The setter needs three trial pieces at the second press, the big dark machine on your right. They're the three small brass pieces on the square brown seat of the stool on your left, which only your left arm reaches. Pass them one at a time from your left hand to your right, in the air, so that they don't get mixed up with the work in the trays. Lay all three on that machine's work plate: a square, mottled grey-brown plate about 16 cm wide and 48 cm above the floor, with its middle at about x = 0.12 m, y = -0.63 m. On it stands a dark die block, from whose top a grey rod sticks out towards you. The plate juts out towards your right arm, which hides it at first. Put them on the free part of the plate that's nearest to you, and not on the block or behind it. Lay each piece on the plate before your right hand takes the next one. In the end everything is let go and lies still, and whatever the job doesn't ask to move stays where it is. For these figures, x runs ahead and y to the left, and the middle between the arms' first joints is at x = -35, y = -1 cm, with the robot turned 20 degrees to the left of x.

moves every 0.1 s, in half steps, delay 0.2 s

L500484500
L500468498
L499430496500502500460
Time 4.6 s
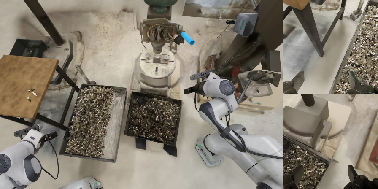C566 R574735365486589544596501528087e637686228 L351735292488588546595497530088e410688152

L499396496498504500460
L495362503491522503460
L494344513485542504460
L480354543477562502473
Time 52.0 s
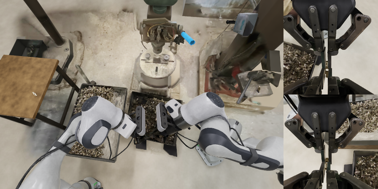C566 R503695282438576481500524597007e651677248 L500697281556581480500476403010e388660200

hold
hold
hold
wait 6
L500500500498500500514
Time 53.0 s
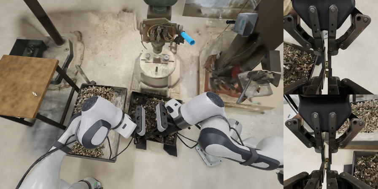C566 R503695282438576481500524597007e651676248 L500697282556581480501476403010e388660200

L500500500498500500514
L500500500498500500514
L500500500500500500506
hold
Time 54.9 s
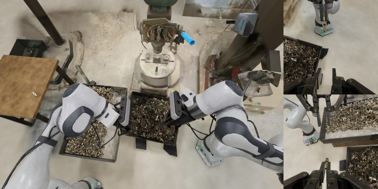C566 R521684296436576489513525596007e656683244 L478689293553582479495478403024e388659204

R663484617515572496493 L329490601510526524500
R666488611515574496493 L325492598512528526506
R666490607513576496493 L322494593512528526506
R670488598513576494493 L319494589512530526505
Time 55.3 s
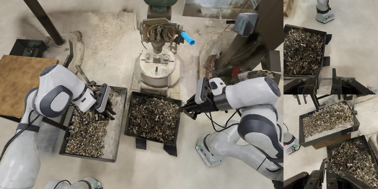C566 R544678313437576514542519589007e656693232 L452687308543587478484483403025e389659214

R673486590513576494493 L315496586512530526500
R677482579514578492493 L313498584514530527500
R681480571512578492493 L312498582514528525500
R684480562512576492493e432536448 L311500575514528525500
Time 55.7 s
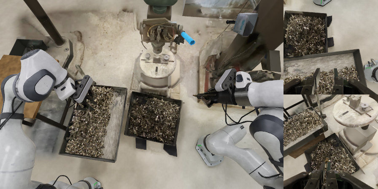C566 R568675328448576538571514569007e649700223 L425686320531593479472488405030e390660226

R688480554510576490493e430528456 L309500571514528525500
R691482545510574490493 L308502567514528525500
R693484535508572491493 L306504564514528523500
R695488523508568491493 L307506561514526523500
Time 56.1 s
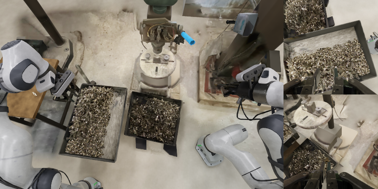C566 R595672339468576557591508541007e640703217 L397687332519597485459494409030e389662235

R699492513506566491493 L305508560515524521500
R695502501506560491493 L309510559515522521500
R688510491506554491493 L314512556515522519500
R671524484503540492493 L325514549513518518500
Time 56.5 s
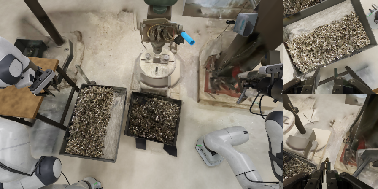C566 R623670343490575565599504511007e632703214 L370688341511599491448498414030e385665243

R655534482505526493493 L336516543511516516500
R629552481505514493493 L354518536509514516500
R607568482507508493493 L367518532508512514500
R571584488507504493493 L388522526504508511500
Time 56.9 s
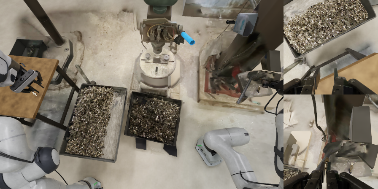C566 R648674342501576564600503495007e628705213 L345691347505600498441501419030e380669249

R544592491509502493493 L401524522503506509500
R521588495510502491493e461574465 L424530519501504506500
R508582499510504491493e451568467 L440534518
R504570501508504489493 L461536514
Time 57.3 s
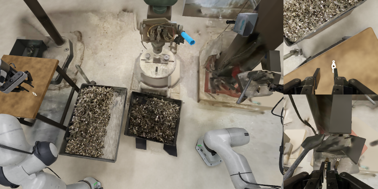C566 R658685342500577564600504495007e629709211 L329695350501600500439501421030e375672253

R500560502508504489493 L476536508
R498546502508504491493 L487532502
R498536502508504491493e454534484 L495530495
R500528500508502491493e451528488 L500524490
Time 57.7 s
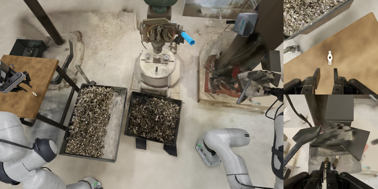C566 R658694342501577564600503494007e625714208 L324701353500600500439500421030e374673255

R500522498508502491493 L502518486
R496516497507502493493 L505508483e503482470
R492510497507502495493 L507502481e503482472
R490506498509500497493 L507498481
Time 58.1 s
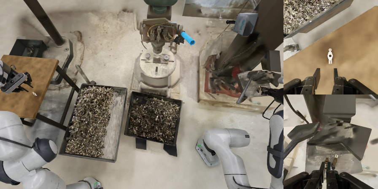C566 R659697343503577564600501494007e622714208 L323704354500600500439501421030e373673255

R490502498509500497493 L501498480
R490502498509500497493 L501500480
R490502498509500497493 L501502482
R490502496507500497493 L499502482497498506500
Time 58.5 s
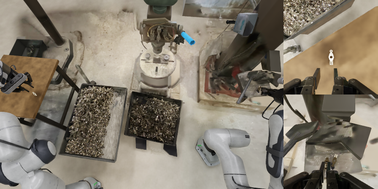C566 R659697343503576564600501493007e621714208 L324704354502600501438502422030e373673254

R490504496507500497493 L499500482497498506500
R490504496507500497493 L499500482497498506500
R492504497507500497493 L499500482
R492502497507500497493 L499500482
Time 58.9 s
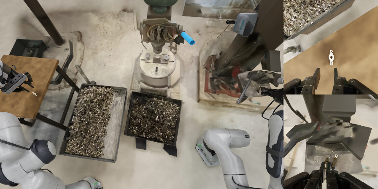C566 R659697343503576565600502493007e621715208 L324704354502600501438502422030e373673254

R492502497505500497493 L499500482
R493502495505500497493 L503500482
R493504495505500497493 L504502487
R493504495505500497493 L505504493
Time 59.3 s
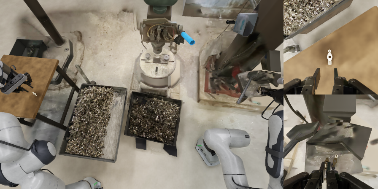C566 R659697343503576565600502494007e620715207 L323704353500600501437500422030e373672253

R493504495505500497493 L503506496
R493502495505500497493 L502508500
R493502495505500497493 L502506500
R492502497 L502506500
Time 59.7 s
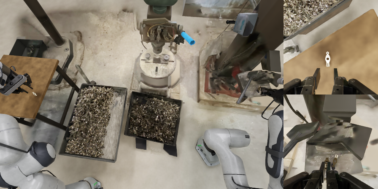C566 R659697343503576565600501494007e620715207 L324703352500600501437501422030e374671251

R494502497 L502504500
R494502499 L502504500
R494502499 L502504500
R494500499 L502504500
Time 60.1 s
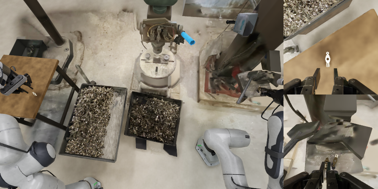C566 R658698343503575566600501494007e620716207 L324704352500600501437501422030e374671251

R494500497 L502504500
R494500497
R496500497
R496500497
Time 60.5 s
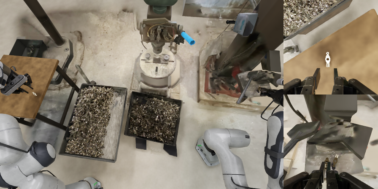C566 R658698343503575566600501494007e620716207 L324704352500600500438500422030e374671251

R496500499
R496500499
R496500499
R495504503 L498506498
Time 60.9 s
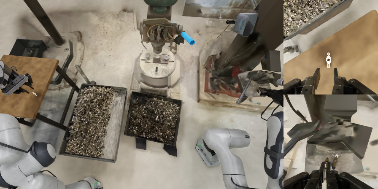C566 R658698343503575566600501494007e620717207 L324704352500600500438500421030e374671251

R497510508 L498514498
R496520511 L500524498
R497526516e468500499 L500532498
R500522512e464498500 L501526496
R502524511 L503520496
